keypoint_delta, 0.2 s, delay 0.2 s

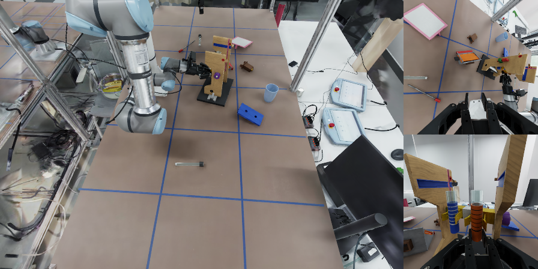R 73 842 1066, 97 26 3, 4 0 -100, 27. L -1 663 1468, 6 89 -46, 12 -46 -88, 35. Camera 1008, 0 82 58, 100 0 0

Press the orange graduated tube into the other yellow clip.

R505500498500500474498500527 L500500500499502504500498496
